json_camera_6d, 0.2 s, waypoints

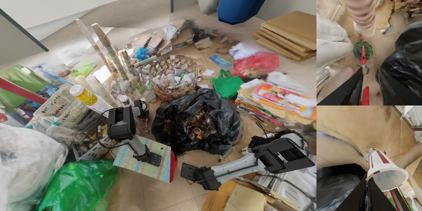R 677 303 667, -7 55 83, -20 81 -55, 5. L -117 93 851, 14 21 97, 99 -10 -12, 37. Camera 966, -14 -48 -87
{"right": {"position": [0.677, 0.303, 0.667], "rotation": [0.977, 0.207, -0.056, -0.203, 0.809, -0.552], "gripper": 0.005}, "left": {"position": [-0.117, 0.093, 0.851], "rotation": [-0.069, -0.974, 0.217, 0.988, -0.097, -0.122], "gripper": 0.037}}

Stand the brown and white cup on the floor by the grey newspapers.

{"right": {"position": [0.679, 0.296, 0.666], "rotation": [0.979, 0.195, -0.053, -0.193, 0.824, -0.533], "gripper": 0.000}, "left": {"position": [-0.117, 0.094, 0.851], "rotation": [-0.069, -0.974, 0.218, 0.988, -0.098, -0.122], "gripper": 0.038}}
